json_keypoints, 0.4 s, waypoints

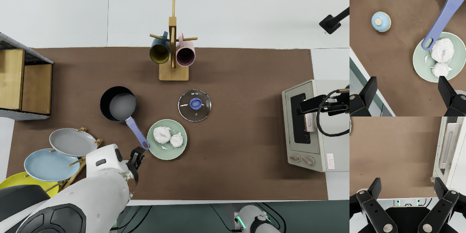R 519 -413 322, -13 -2 -99, -2 -100 2, 88. L 348 127 246, 0 0 -100, 91 -41 0, 88. Camera 458 -4 749, 12 0 -99, -1 -100 0
{"right": {"points": [534.8, -410.7, 440.9, 519.9, -359.0, 321.0, 517.8, -466.5, 323.1]}, "left": {"points": [348.3, 127.0, 365.6, 397.0, 104.7, 245.5, 299.2, 149.3, 245.7]}}

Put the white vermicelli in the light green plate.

{"done": true}
